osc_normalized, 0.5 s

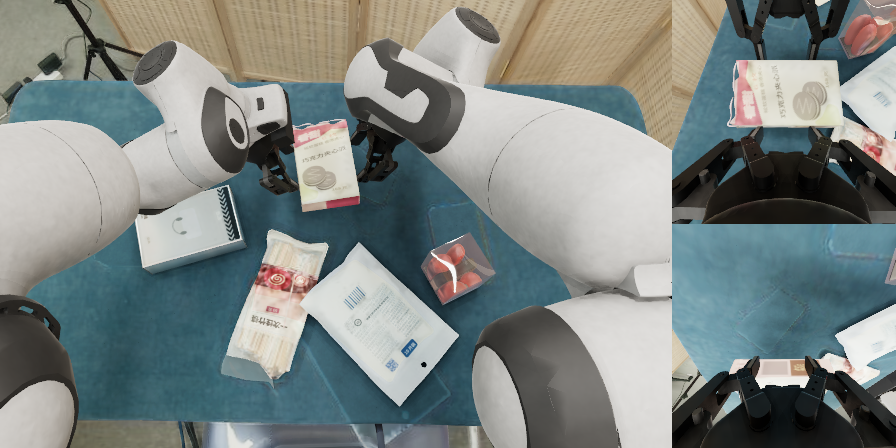R 642 -51 109, -8 41 -91, -99 -17 1, 70. L 620 74 109, 7 -41 -91, -98 -18 1, 70. Camera 223 -21 844, 37 1 -93, 3 -100 0

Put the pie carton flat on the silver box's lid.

[-0.208, 0.391, 0.057, 0.000, -0.003, -0.246, -0.65, -0.101, 0.400, 0.056, -0.002, -0.007, -0.248, -0.65]
